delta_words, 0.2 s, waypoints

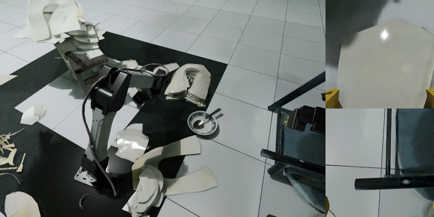R 426 403 254, 19 89 42, 91 0 -41, 93. L -132 663 654, -50 70 50, 56 -17 81, 69. Camera 701, -1 77 64, 100 1 0

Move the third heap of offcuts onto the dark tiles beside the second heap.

R right 0 L right 1 up 6 away 1 tipaway 1 tipright 1 close 5
